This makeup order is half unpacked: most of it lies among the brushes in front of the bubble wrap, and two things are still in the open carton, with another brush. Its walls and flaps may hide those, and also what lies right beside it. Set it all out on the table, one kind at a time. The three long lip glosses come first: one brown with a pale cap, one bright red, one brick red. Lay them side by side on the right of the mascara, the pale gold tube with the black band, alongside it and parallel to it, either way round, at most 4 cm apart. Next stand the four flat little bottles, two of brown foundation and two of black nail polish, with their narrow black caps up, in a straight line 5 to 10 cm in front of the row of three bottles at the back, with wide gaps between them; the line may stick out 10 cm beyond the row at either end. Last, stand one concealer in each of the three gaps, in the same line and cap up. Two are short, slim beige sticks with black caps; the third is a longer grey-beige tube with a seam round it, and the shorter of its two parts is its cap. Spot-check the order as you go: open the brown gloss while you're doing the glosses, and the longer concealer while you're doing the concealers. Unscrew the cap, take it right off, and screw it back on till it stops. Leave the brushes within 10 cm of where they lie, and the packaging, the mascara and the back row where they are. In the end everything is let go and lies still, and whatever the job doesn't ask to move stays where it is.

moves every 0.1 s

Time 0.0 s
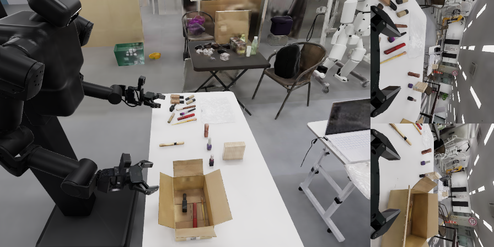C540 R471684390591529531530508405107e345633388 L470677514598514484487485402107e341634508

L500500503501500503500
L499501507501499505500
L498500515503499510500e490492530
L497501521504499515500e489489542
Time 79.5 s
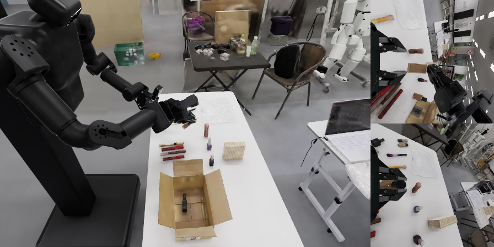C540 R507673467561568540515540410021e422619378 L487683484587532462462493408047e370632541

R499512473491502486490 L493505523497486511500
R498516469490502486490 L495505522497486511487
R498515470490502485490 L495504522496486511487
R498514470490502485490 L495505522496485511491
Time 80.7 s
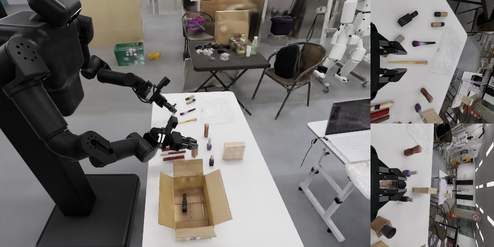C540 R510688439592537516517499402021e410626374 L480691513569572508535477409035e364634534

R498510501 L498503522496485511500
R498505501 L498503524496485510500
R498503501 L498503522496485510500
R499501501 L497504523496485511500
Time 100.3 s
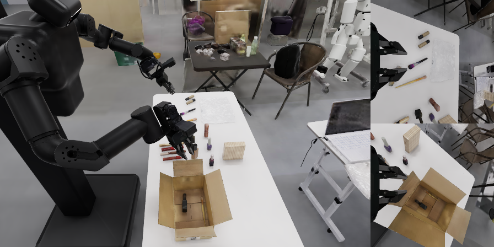C540 R499665398535591478422515440028e413617358 L478672536557582505509500400034e376605570

R500508469501518507500
R501507468500517507500
R502508468500517507500
R501510469501518507500
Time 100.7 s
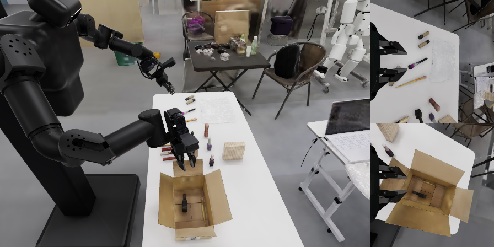C540 R499670387518595474408507462028e420608355 L478672536557582505509500400034e376605570

R500511469501518507500
R500511472501516506500
R501507482501511504500
R499507487501509503500
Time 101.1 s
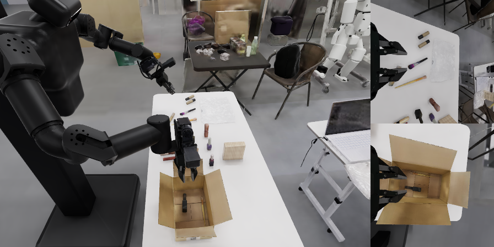C540 R499674377505596473402500482028e423606356 L478672536557582505509500400034e376605570

R500506487501509503500e508491501
R499506487501508504500e509489500
R502502487499506502500
R501503489500505501500
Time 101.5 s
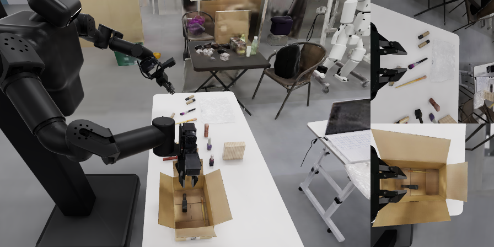C540 R499676372498597474400496492028e425603356 L478672536557582505509500400034e376605570

R500503495500503501500
R500503495500503501500e507490500
R500503495501504502500e508488499
R501500489499504502500
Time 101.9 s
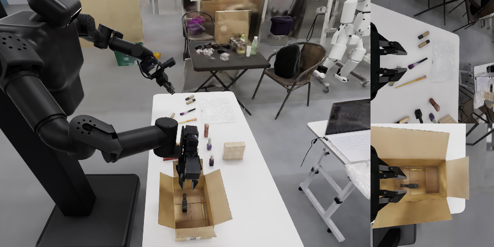C540 R499678371495597476400494497028e427601357 L478672536557582505509500400034e376605570

R501502491499504501500
R500502496
Re502496499
Re502495498
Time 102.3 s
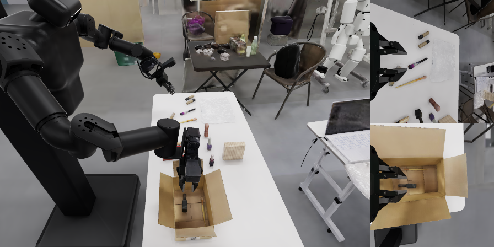C540 R499679370493597476400493500028e428600357 L478672536557582505509500400034e376605570

R500499498
R500499498
hold
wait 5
R499505500502500500500 L501500494499500499500
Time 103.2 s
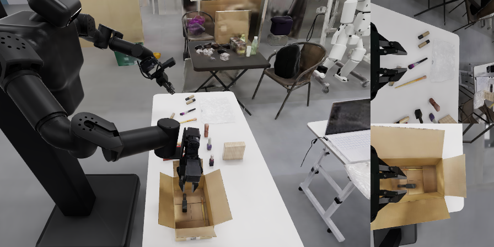C540 R499678369494597476400493500028e428600357 L478672536557582505509500400034e376605569

R499510501 L501500488497500498500
R497521500504501500500 L502499477493500497500
R495530502506501501500 L503500469490500497500
R494533502505501501500e499507507 L504500465489500496500
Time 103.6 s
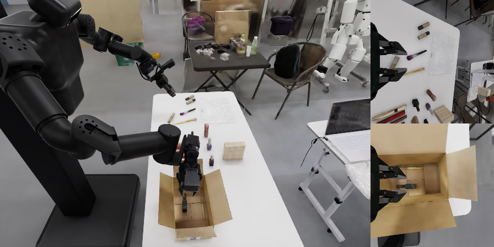C540 R498687369494598482400494500028e427602358 L480672526561579497510488401034e375609567

R494533502505501501500e500508509 L504499465489501496500
R495532501504500501500 L503500465489501496500
R495532501503501500500 L503500466489500496500
R494529502 L502500464489500496500
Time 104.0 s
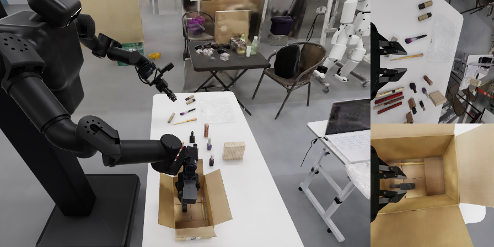C540 R497699369494599487400494501028e427606362 L482671512566574484508472404034e374615562

R495525502 L503499465489501496500
R496522502 L503499464489501496500
R496521502 L503500466489500496500
R496517502 L503500465489500496500
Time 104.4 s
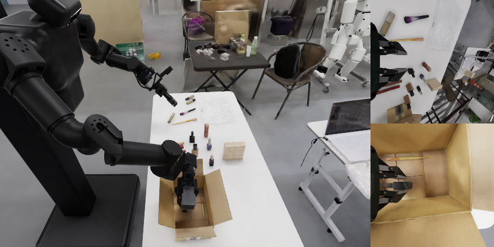C540 R496708369494599487400494501028e428609368 L483671498570565472505456410034e373622555

R496512502 L503500466489500496500
R498506501501500501471 L503500465489501496500
R498503501501500501471 L503500466489500497500
R499502501500500500481e497505503 L503500466489500497500e497517475
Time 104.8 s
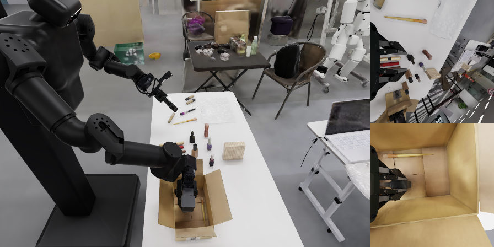C540 R496709369493599487400493501020e428609370 L485670484574556462502442419034e372628547

R499501501500500500480e497505502 L504499465489500496500e497516474
R497497504501500501480 L504500466489500496500
R499491502 L503500465489501496500
R503479500 L503500466489500496500
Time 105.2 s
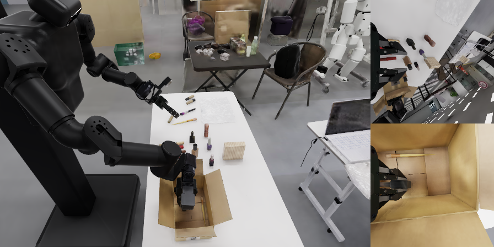C540 R495707370492599488400492501020e427610368 L487670470577544453497429429034e371633537

R505469498 L504499466489500496500
R508464500 L503500467490501497500
R508462500 L503499469491500497500
R507471500 L503499478493500498500
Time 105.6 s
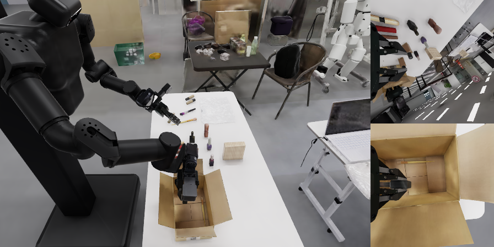C540 R496694371492599488400492500020e426606360 L488669457578533448493420440034e372637528

R507472503501500497490 L502500480494500498500
R505467507502499496490 L503499481494500497500
R507462509503498496490 L502499476493501497500
R506476505501499497490 L502500486496500499500
